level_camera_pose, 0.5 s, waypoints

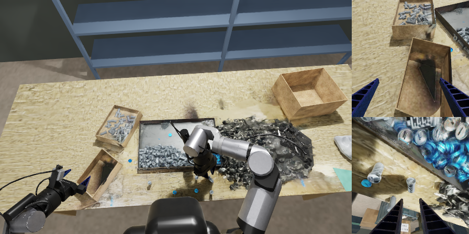R 140 1050 247, 21 95 -25, 76 0 65, 29. L -470 972 239, 26 59 76, 95 -2 -31, 103. Camera 1105, -2 88 48, 100 2 0
R535763312521595475576500565029 L382743310526559576595498469103

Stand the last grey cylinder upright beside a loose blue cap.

R536772310522594475576500565030
